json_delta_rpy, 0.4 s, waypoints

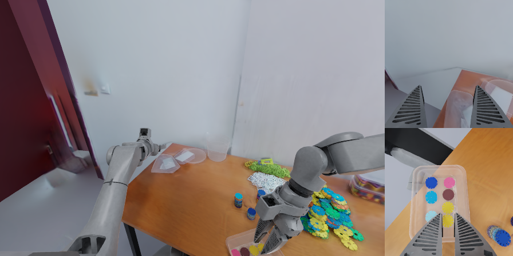R 51 -202 20, -6 27 -96, 97 23 0, 27. L 508 233 117, 88 1 -47, 1 -100 -1, 119. Base. Camera -240 25 584, 90 -1 -43, -1 -100 0

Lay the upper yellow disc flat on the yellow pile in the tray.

{"right": {"position": {"x": -2.1, "y": -1.4, "z": -1.5}, "rotation": {"roll": 0.0, "pitch": 0.3, "yaw": -0.3}}, "left": {"position": {"x": 0.1, "y": 0.0, "z": -0.2}}, "base": {"forward": -0.1, "left": 0.0, "turn_left": 0.0}}
